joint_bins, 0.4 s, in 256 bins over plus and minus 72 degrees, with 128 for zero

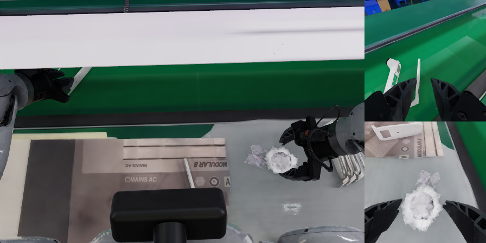R joints -86 -12 58 -99 24 0 56, 308 -273 34, 5 58 -82, 100 -8 0, 78. L joints 78 -52 -84 -92 -8 45 -45, 517 261 85, 58 -40 -71, -57 -82 0, 25. Camera -50 -13 1072, 41 -1 -91, -3 -100 0

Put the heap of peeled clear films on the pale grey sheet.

126 145 132 121 143 126 129 255 128 128 128 128 128 128 128 84
